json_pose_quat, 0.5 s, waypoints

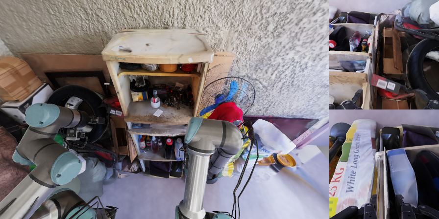R 522 -232 -344, 50 -3 -86, 5 100 0, 34. L 399 330 155, 59 0 -81, 0 100 0, 87. Camera -41 -55 705, 70 3 -71, 4 -100 0
{"right": {"position": [0.522, -0.232, -0.344], "rotation": [0.261, 0.023, 0.965, -0.007], "gripper": 0.034}, "left": {"position": [0.399, 0.330, 0.155], "rotation": [0.312, 0.002, 0.950, -0.002], "gripper": 0.087}}

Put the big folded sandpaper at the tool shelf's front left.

{"right": {"position": [0.533, -0.232, -0.363], "gripper": 0.000}, "left": {"rotation": [0.311, 0.002, 0.950, -0.002], "gripper": 0.088}}
